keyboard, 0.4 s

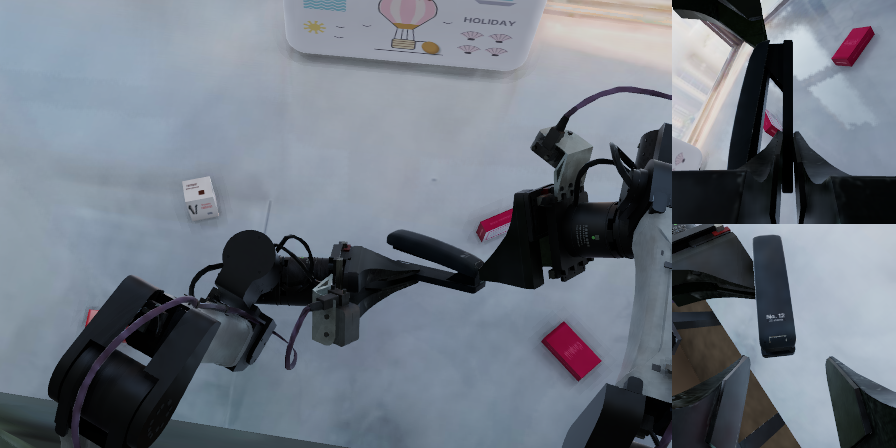R 190 874 349, -73 62 27, 66 57 49, 62. L 86 930 352, 100 -5 -7, -2 65 -76, 8. Camera 1033, 0 91 41, 100 0 0

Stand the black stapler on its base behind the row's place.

R> a32 f13 w7 k2 q5 x1 L> x8
